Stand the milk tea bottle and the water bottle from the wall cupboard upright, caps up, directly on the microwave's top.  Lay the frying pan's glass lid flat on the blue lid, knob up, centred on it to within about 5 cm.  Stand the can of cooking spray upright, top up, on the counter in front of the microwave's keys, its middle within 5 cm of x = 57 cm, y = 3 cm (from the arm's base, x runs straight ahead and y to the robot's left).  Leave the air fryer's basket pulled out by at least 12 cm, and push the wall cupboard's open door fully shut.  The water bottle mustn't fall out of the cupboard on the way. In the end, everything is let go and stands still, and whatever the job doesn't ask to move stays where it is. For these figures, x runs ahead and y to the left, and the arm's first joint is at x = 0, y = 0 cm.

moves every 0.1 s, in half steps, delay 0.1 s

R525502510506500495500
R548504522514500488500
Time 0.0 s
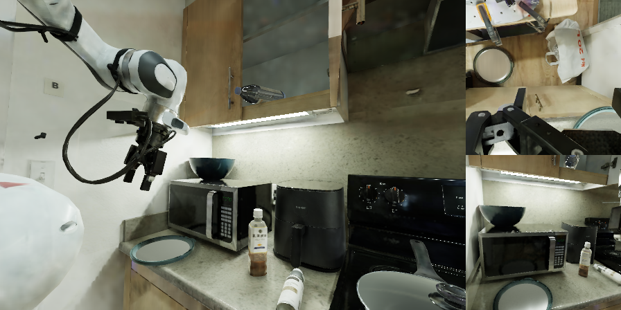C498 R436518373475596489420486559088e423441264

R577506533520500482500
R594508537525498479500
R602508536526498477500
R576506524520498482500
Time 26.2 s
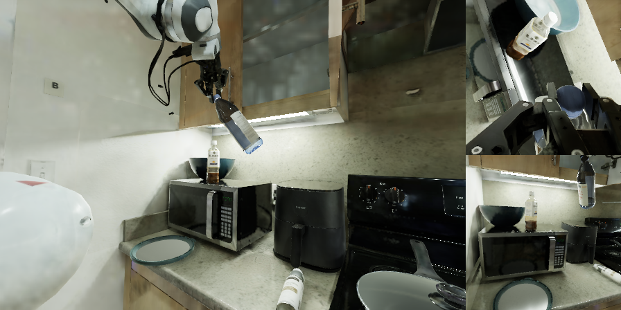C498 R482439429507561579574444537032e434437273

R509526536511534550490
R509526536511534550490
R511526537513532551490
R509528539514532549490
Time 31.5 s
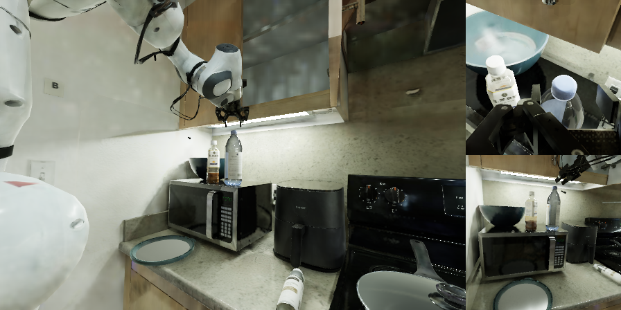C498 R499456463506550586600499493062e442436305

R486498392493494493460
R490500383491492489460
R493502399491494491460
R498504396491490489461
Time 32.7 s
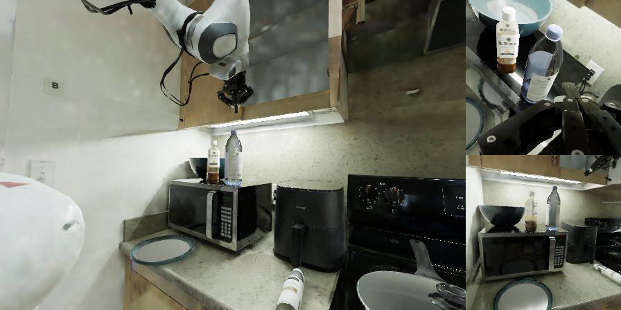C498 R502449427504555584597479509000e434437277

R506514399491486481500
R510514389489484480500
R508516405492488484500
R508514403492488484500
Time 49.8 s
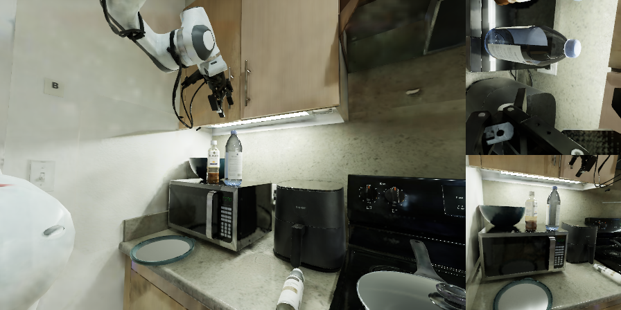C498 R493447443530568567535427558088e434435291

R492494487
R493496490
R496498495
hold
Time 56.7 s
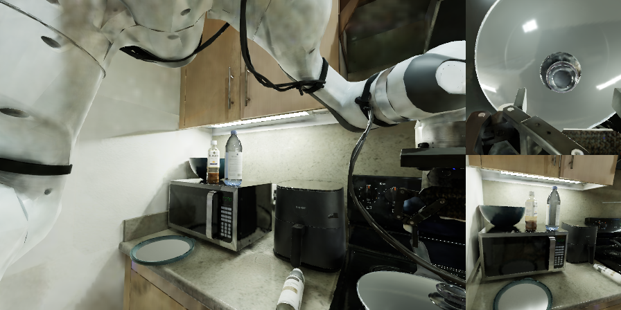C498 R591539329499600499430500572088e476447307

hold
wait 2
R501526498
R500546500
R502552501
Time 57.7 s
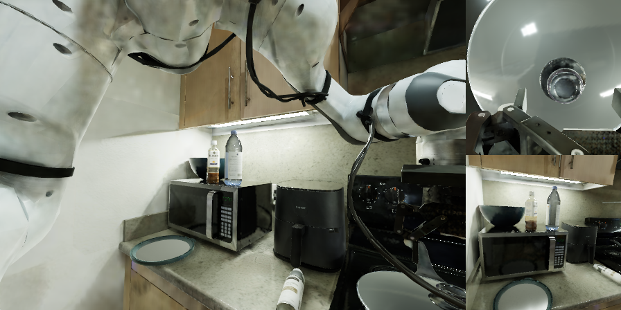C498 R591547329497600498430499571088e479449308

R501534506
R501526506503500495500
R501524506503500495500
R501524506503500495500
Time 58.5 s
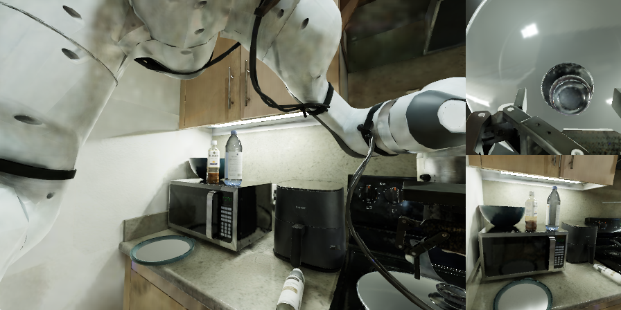C498 R591553329496600497430500571088e481450309

R500510507506500495500
R500510507506500495500
R500510507506500495500
R497508505505500496460
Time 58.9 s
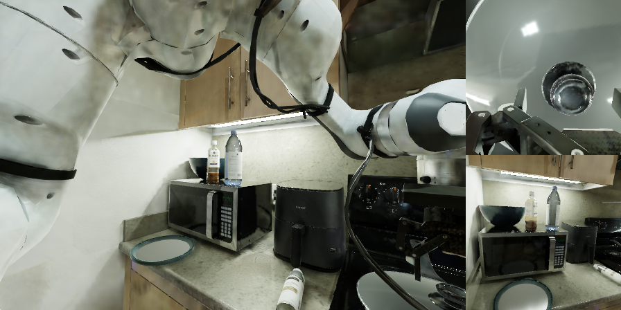C498 R592554329498600498430500572088e481450309

R495504504504500498460
R493500503501500498460
R494496501500500500460
R496494499500500500460
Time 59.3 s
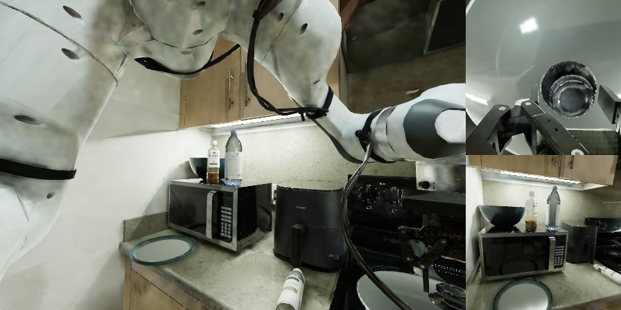C498 R592556330499600499430500572060e481450309

R497494498500500500460
R498496496500500500460
R500498497499500502460
R500498497499500502460
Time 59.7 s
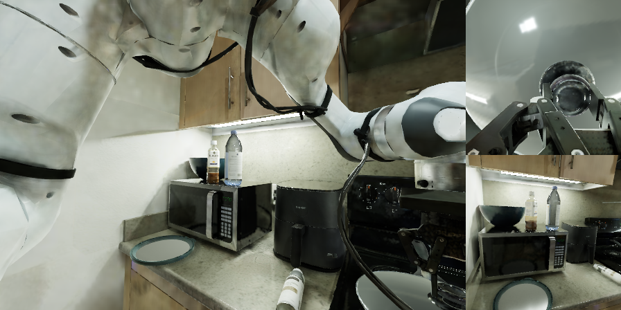C498 R591555330499600500430500572040e480450309

R500498497499500502460
R500472497
R500446497
R481408509
R466372520
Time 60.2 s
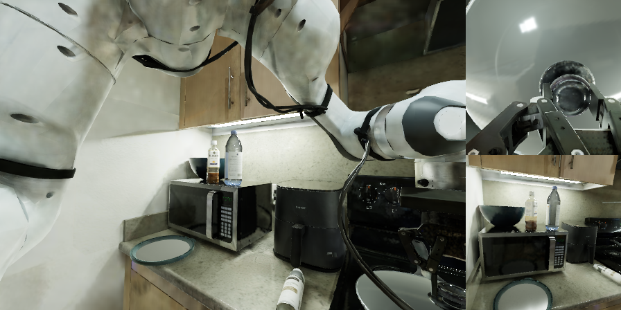C498 R591554330499600500430499572040e479449309

R445382537
R430406546
R419440553
R432468537
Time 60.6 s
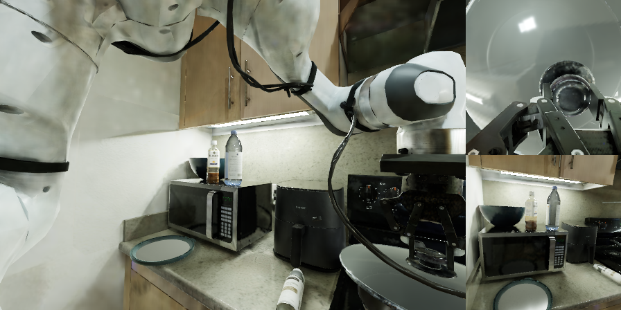C498 R584541335498600501429498570040e472445306

R429482535496504499490
R430484534495504497490
R425484540496504495490
R444480534497504493490
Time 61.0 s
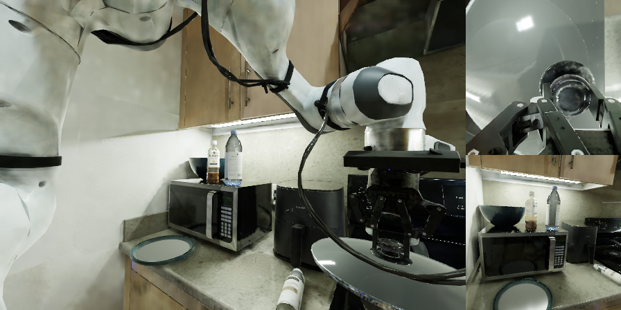C498 R572540341496600500429497570040e465441305

R442478537499504492490
R441478539499506492490
R433478543499506492490
R447478536499506492490
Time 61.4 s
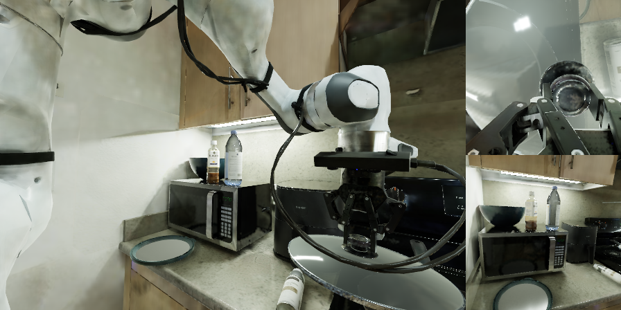C498 R562541347495600500429497570040e459439304

R445478540499504492490
R442478540499504492490
R436478545500504493490
R449478537500504493490
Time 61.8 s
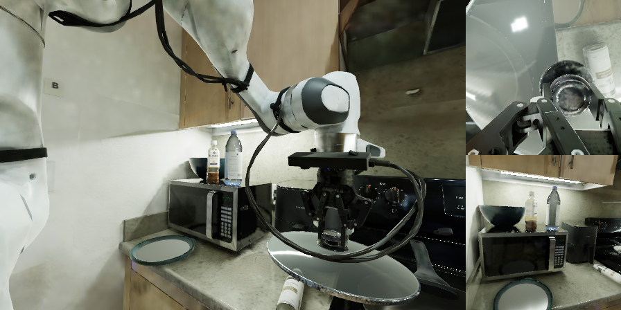C498 R551541354495600499429497570040e453437302

R448478539500506493490
R444478541501506491490
R438478547500506490490
R452478540501504491490
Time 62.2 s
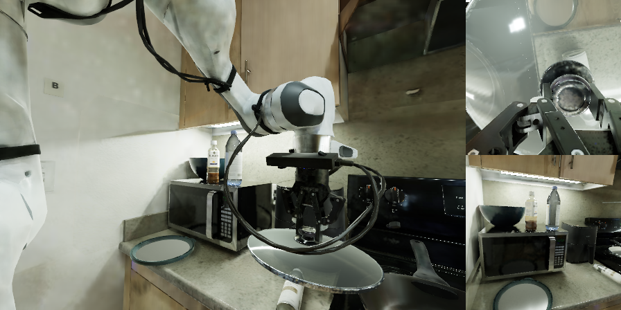C498 R541541359495600499429497570040e447436300

R448478542501504491490
R446478542501504491490
R438478549500506493490
R451478541500506493490
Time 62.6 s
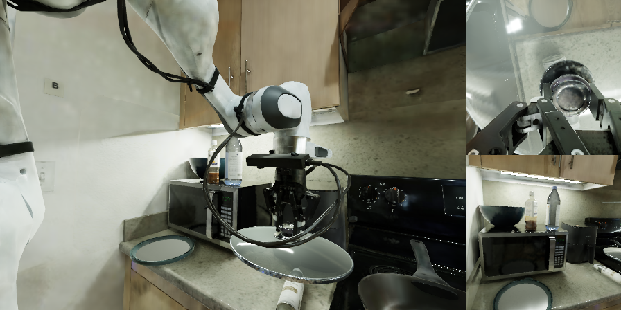C498 R531541365496600498428498570040e443435298

R448478546503506492490
R445478547503506492490
R437478554503506492490
R450476546505506493490
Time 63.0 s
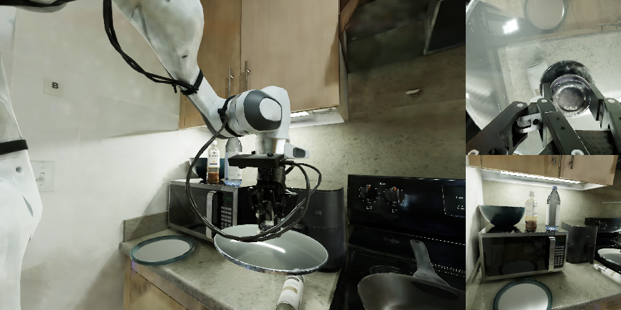C498 R521541371496600497429499570040e439435297

R447476551505504493490
R443476553505506496490
R434478559505506496490
R446478552507506497490
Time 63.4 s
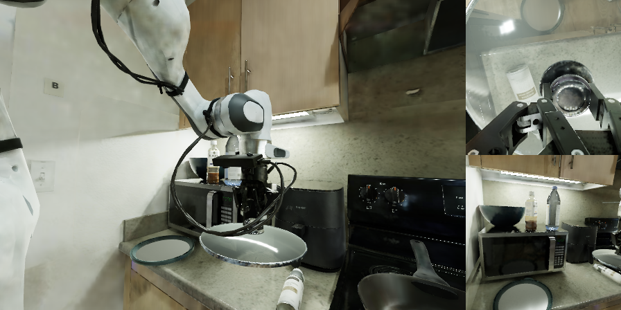C498 R512542376498600496428501570040e436435296

R442476554507506497490
R439476555507506497490
R432476562507506497490
R445476554507506497490
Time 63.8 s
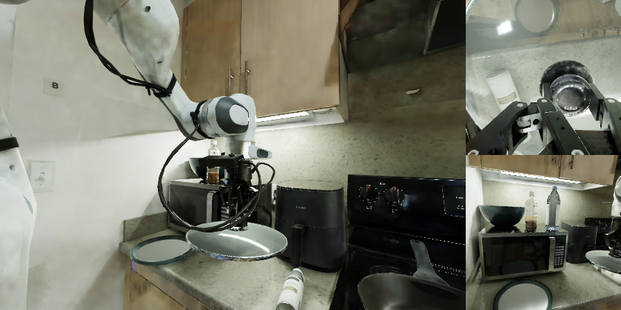C498 R502542382498600496428501570040e434435296

R441476556507506497490
R437476558507506497490
R428478564507506497490
R441476556507506497490
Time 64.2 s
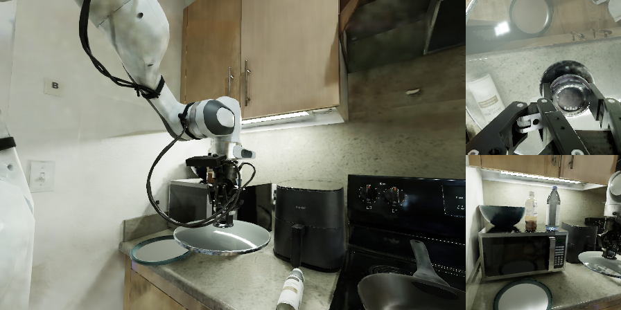C498 R492542388498600496428502569040e432435296

R440476558508506499490
R437476561508506499490
R430478568507506500490
R443476560507506500490
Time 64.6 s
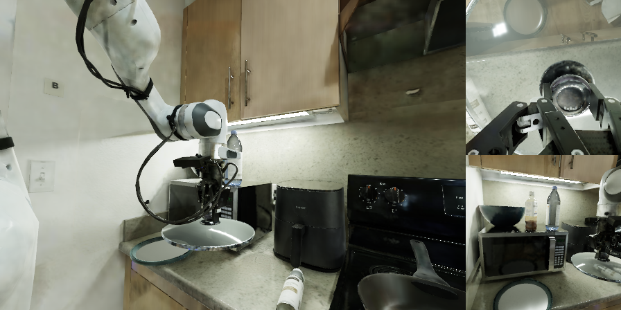C498 R482542394499600496428502569040e431435296

R441478566507504500490
R441480573507502500490
R434482583507500500490
R446482577506502502490
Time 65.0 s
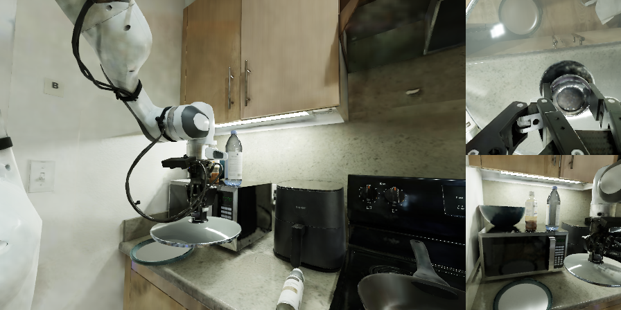C498 R472543399500600496427503568040e430435297

R445486584505500503490
R444490590505498503490
R439492599505496503490
R450490587505496503490
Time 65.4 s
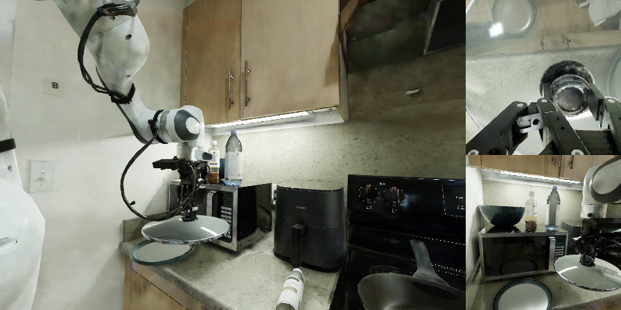C498 R463544406500600497425502566040e431435300

R451494590504494501490
R453498594504492501490
R449500603504490501490
R460498592504492501490
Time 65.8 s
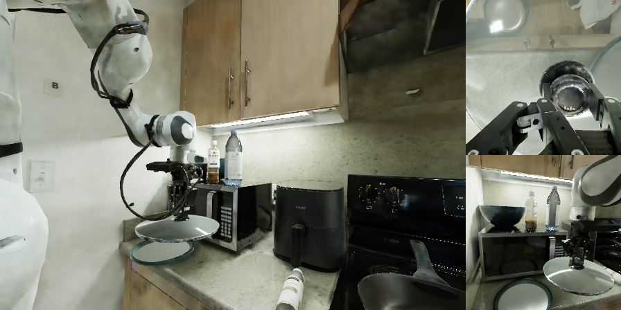C498 R454546414499600497421501562040e434436306

R459502596504490501490
R458504600503488500490
R453508609503484500490
R462504595503488500490
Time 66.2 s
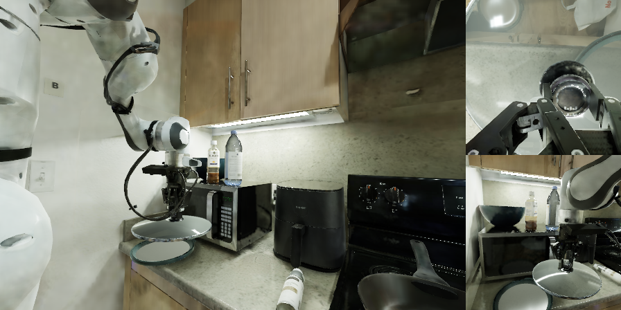C498 R447549422499600497417501555040e437438313

R459508599504486501490
R462512603504484501490
R456514611504482501490
R463510597504486501490
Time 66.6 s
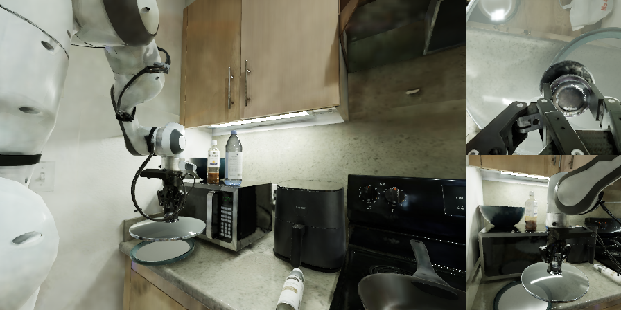C498 R441553431500600497411501546040e441441322

R461512600504486501490
R460514604503484500490
R456518611503480500490
R463512594502486501490
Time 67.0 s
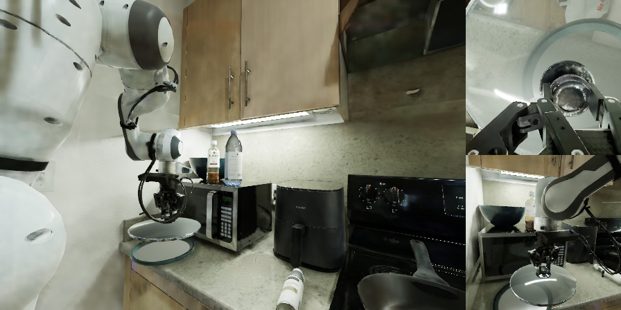C498 R435557440500600498407501537040e444445331

R465526588502486501490
R470536584500486500490
R478548573500488500490
R485558563500490500490
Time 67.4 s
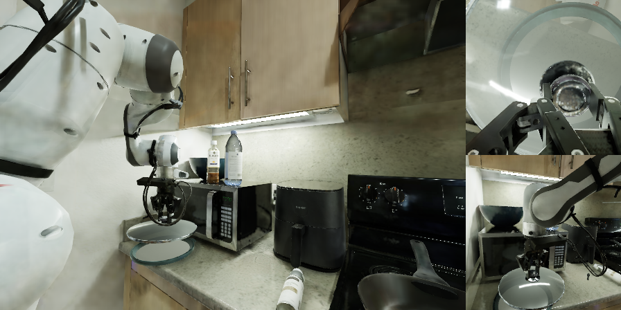C498 R429562449499600498405500530040e447451340

R494564550
R502562543
R505546538
R505534535
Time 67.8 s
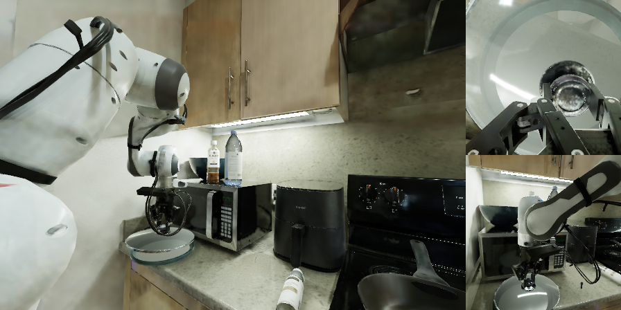C498 R427573451498600497404499527040e448456346

R505524535505500496490
R503518534505502496490
R503516534505502496490
R504514532505502496490
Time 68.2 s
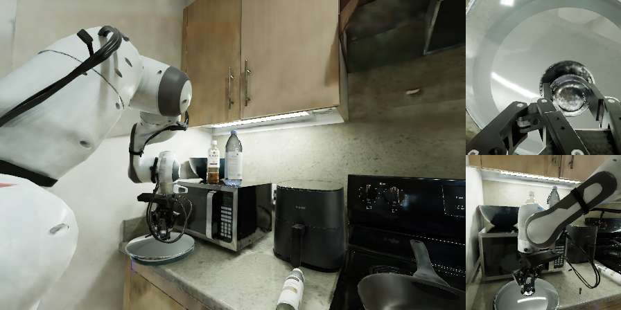C498 R427578452498600497403499526040e449459349

R504514532503502495490
R504510530503502495490
R504510530503504495490
R502512531505504496490
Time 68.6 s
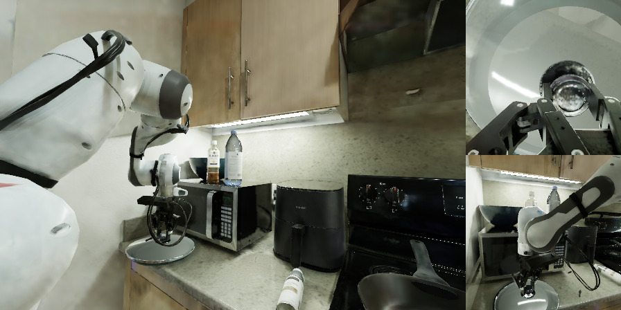C498 R427581452498600496403499525040e449460350

R502512531505504496490
R502512531505504496490
R504512530505504496490
R504512530504504498490
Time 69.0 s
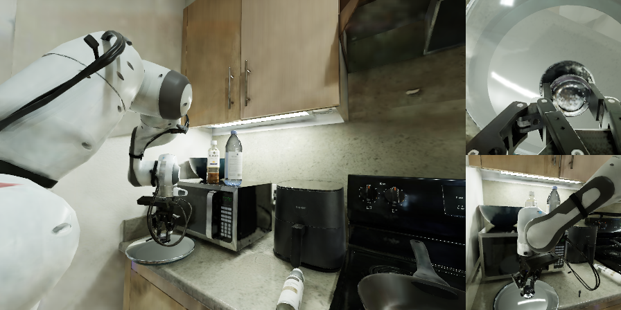C498 R427581452498600497403499525040e449460350

R504512530504504498490
R504512530
R503510527
R502510518
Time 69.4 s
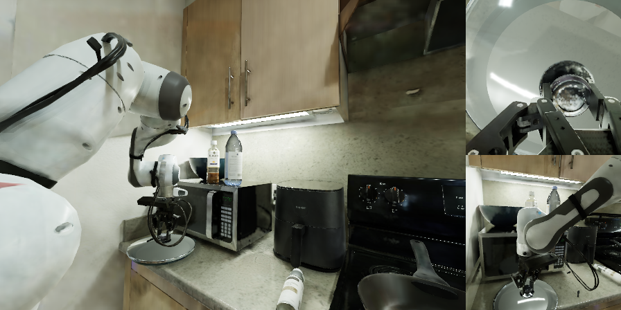C498 R428581454499600498404499526040e449461351

R502506511
R501506506
R500506500
R500504497
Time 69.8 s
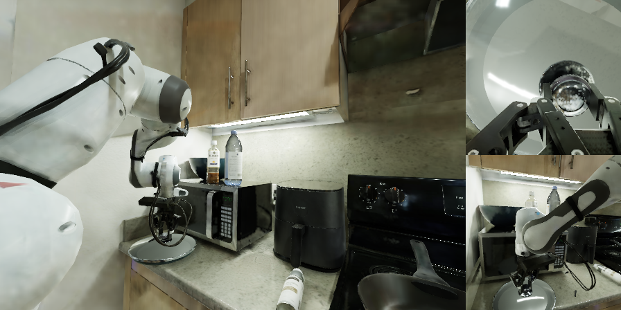C498 R428582456499600499404499527040e448462352

R501504496
R501504496
R501504496498500499540
R501502496498500499540
R501500496498500499540
